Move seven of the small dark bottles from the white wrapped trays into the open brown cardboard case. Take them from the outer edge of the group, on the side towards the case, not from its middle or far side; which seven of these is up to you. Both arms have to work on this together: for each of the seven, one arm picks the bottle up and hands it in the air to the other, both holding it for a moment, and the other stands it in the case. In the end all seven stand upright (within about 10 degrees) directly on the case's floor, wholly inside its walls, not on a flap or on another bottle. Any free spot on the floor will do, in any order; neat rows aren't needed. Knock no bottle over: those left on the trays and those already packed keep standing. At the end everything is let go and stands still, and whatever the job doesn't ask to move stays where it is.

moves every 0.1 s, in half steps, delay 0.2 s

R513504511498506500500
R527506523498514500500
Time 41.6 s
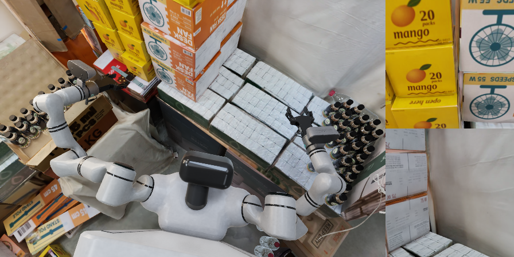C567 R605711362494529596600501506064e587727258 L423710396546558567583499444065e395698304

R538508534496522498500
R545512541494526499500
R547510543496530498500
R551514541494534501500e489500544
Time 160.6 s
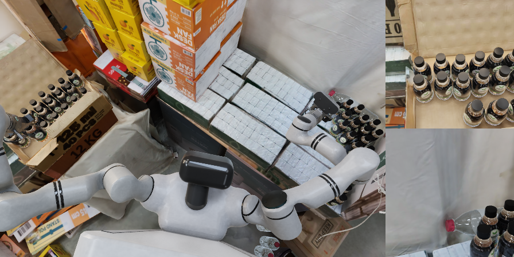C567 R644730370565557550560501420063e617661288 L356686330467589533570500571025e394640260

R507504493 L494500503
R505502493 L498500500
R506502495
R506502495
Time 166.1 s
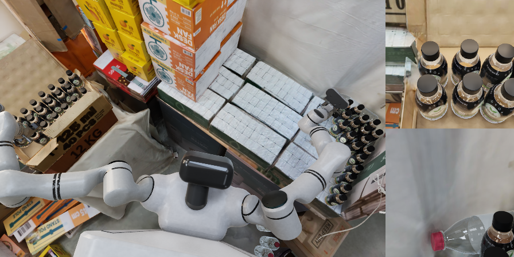C567 R669749384568557547557500418041e610680298 L334726339470591529564497577045e387650270

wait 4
R489482495 L508476497500502500500
R479466490500498500490 L516450496500504500500
R469452491500492500490 L528440495498512502500
R466448488500490498490 L540442494498516502500
R457452491502486498490 L547452493498520500500
R453456491502482498490 L550460494498522500500
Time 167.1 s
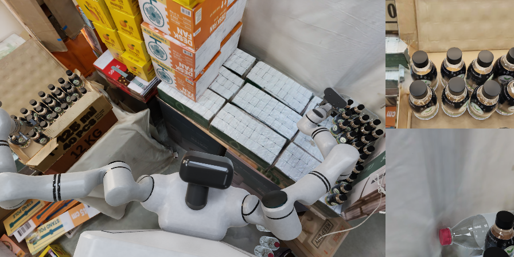C567 R662744382565558549560500420041e614674294 L339715340472590533569496572045e389646268

R449462494500478498490 L556468500498524500500
R447464496500478498490 L559472502498528500500
R441470498502476498490e514488466 L561478501498530500500
R439474499502476498490e514494466 L563480503500528500500
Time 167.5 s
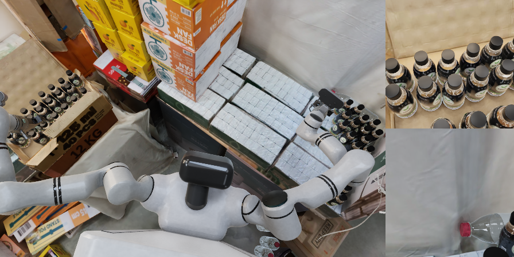C567 R650737381557558558571500430041e617667287 L351706340478590537581496558045e391643264

R443482494500476498490 L565484505500530500500
R441482498500474498490 L565486507500532500500
R438480503502474498490 L567488509500532500500
R436480501502474498490 L567488509500532500500
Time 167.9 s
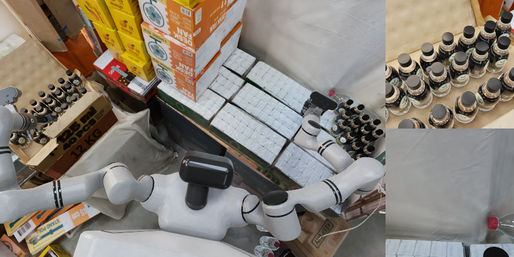C567 R637733380546558567583500444041e620664281 L364702342486590541592497538045e391644261

R436482501502472500490 L568488511500532500500
R436480501502472500490 L568488511500532500500e491514509
R437480499502474498490 L570488512500534500500e489514513
R436480499502474498490e504496481 L570488514502534502500
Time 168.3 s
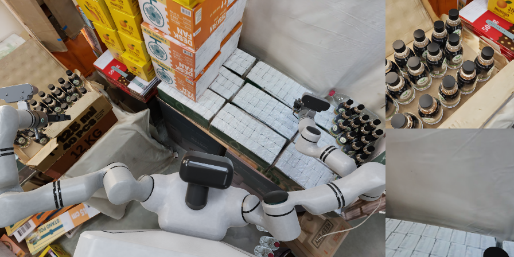C567 R622731381531558575592500462041e621661277 L378699344496590543599497515045e391645261

R436480499500474498490e504496481 L570488512502534502500
R435484495500474500490 L570488510500534500500
R435482495502474502490 L570488512500534500500
R435480495502474500490 L570488512500534502500
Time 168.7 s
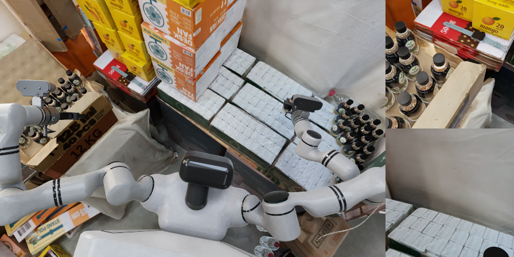C567 R608728380516558580598500480041e621659274 L393697346507590544599497490045e389647264

R435478495500472498490 L570490510500534502500
R433478495500472500490 L570490510500534500500
R435476495502474500490 L570490510500534500500
R433478493502474500490 L568488513500534500500
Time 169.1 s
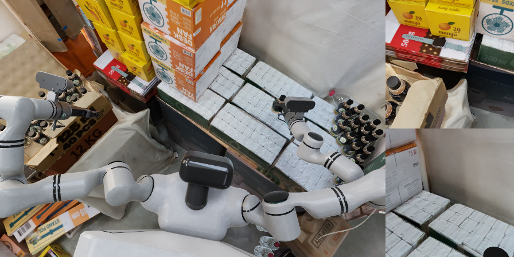C567 R594725379500558581600500500041e621655272 L407694349517589541594498466045e389645269

R433476493502474500490 L570488512500532500500
R433474493502472500490 L570488514500532502500
R433476491502472500490 L570488512502534502500
R435474491502474500490e489474505 L570488512502534500500e512474539
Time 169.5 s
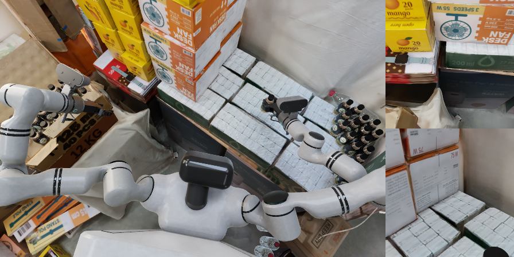C567 R580722377484558580598500519041e620650272 L421692351527589536583498444045e390641275

R435474491502474500490 L568488513500534500500
R434474489500474502490 L570486514502534500500
R434470489502472500490 L570486514502532500500
R431464494504470500490 L570488512500532502500
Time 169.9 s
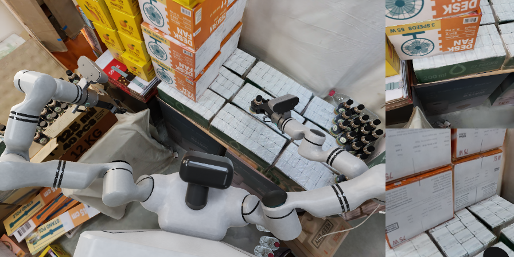C567 R567719374469558575592501538041e617643274 L436690353535589529566498425045e393635282

R429464492504468500490 L570490512500532502500
R427460492506468499490 L570490510500532502500
R428468484506466499490 L568494511500530500500
R434480481504466496490 L566496511498530500500
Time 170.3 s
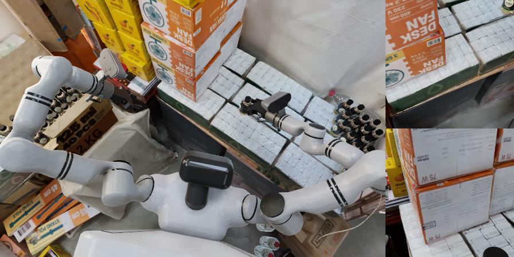C567 R553714371454558567583502556041e610634278 L450687355542589520545499411045e403624289

R435482479502466498490 L563500509498530502500
R433480477504464498490 L565502507498530502500
R435480477500468500490 L565502507498530502500
R433480477502466500490 L567504507498530502500
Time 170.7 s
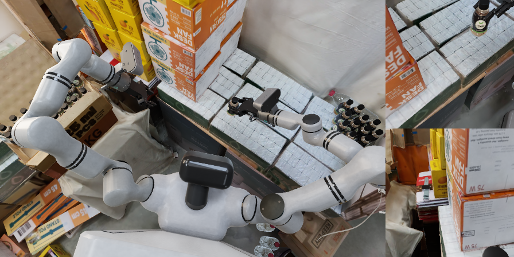C567 R541710367441558557569500572041e608632281 L463685358546588512525500403045e415616296

R433480477502466500490 L567508505496530502500
R433480477500468500490 L565510505496528502500
R432480481500472500490 L565514505498528500500
R432482483502474500490e482510536 L567516503498528500500
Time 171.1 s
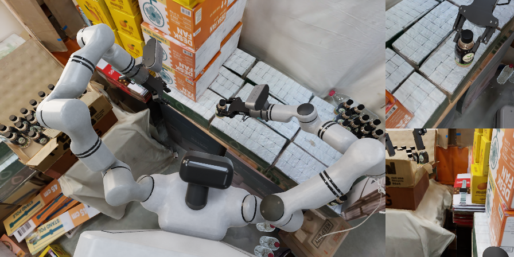C567 R526706362428558539548500587041e605633287 L479684359547588500500501400045e428615308

R430484488502476500490e480510536 L564522501496524502500
R439488493500480500490 L558524500498520502500
R457490495500488500490 L536520498498514502500
R468490498502494500490 L528518499498510500500
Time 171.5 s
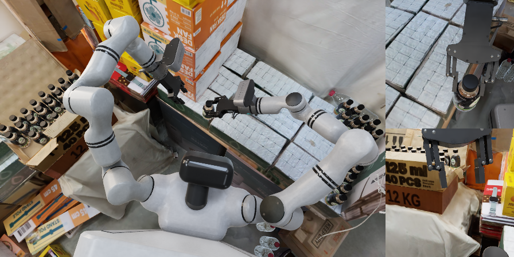C567 R513703359423558527533500595041e601634294 L493687360546588491480501402045e439617317

R472490503502496500490 L528520497498508500500
R474492505 L526520497
R480494504500496500490 L520516500500504502500
R486494502 L514512498
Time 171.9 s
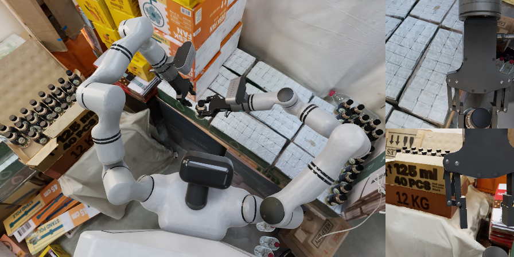C567 R507702358422558523528500596041e597634298 L499689360546588488474500404045e443619321

R490496501 L510512499500502500500
R492496501 L510512499
R492496503 L510514497
R492496505 L510514497498502500500
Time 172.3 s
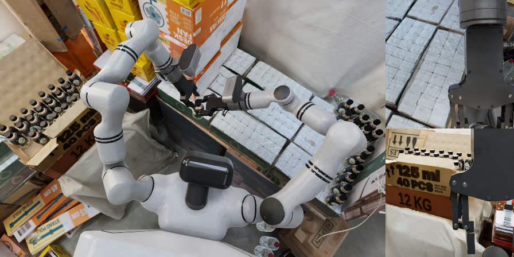C567 R504701359421558521527501596041e595634300 L503692360545588487471501404045e446620322

R494496505 L510512499
R496496504 L506510499
R498496504 L502506500
R498498502 L500504500
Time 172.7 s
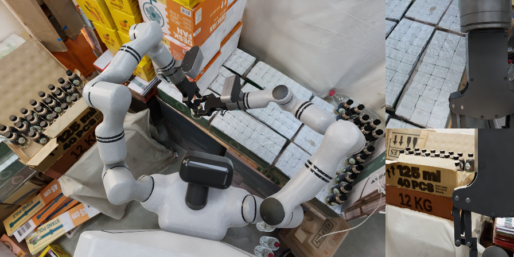C567 R503701359421558521526501596041e595634300 L504694359545588486470500405045e446621323

R500498502
hold
hold
hold
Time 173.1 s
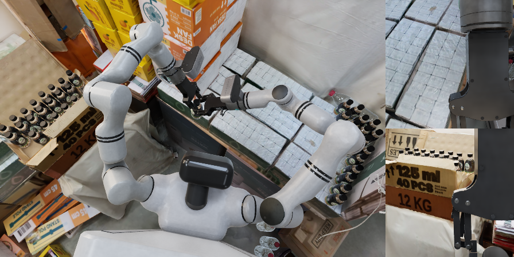C567 R503701359421558521527500596041e595634300 L505694359545588486470500405045e447621323

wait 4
L500500500500500500460
L500500500500500500460
L500500500500500500469
L500500502502500500476
L500500502502500500476
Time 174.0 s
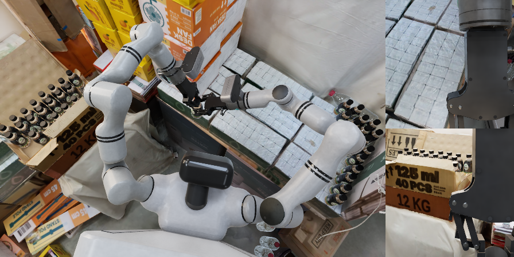C567 R503701359421558522527500596041e595634300 L505694359545588485470499405025e447621323

L500500502500500500476
hold
hold
hold
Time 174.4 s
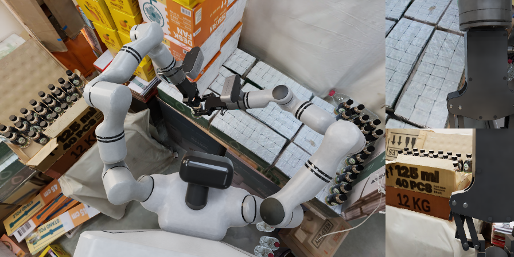C567 R503701359421558522527500596041e595634300 L505694359545588485470500405025e447621323

hold
R500500498500500500524
R500498498500500500524
R512500497500500500520 L482498504502498500490
R528502499502502500505 L464496502500496500490
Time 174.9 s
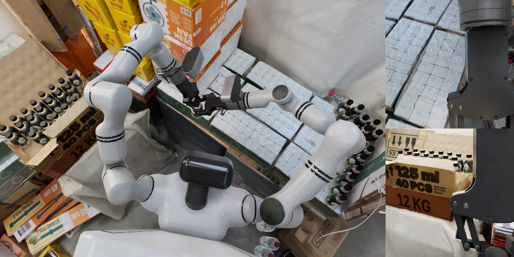C567 R503701359421558522527500596050e595634300 L505695359545588486470500405025e446621323

R542504499 L446494500500488500490
R550502498500504500500 L437496495500484500490
R556504500500508500500 L433490493500480500490
R556504500500508498500 L434488489500476500490
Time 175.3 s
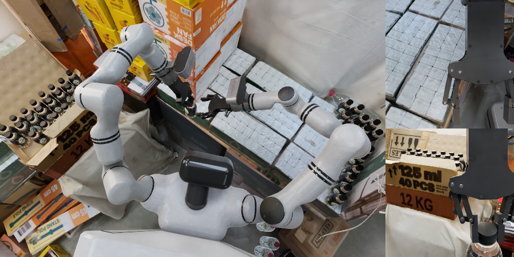C567 R508700357421557522526500596063e598634297 L497695359545588488476500403025e441619320

R559502502500510498500 L434490485502474500490
R559504505502512498500 L436490485502474498490
R561504505500514498500 L436488483502474498490
R561504507500514500500 L436488483502472498490
